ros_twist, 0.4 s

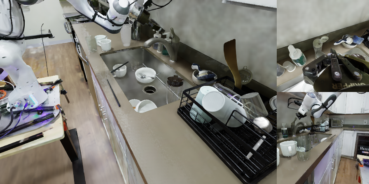R 819 -167 225, 76 -38 -53, -44 -90 3, 0. Camera 298 -952 499, 33 71 -62, 91 -42 0

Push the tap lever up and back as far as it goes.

twist: {linear: {x: 0.007, y: -0.010, z: -0.002}, angular: {x: 0.01, y: 0.00, z: 0.00}}
gripper: {position: 0.000}
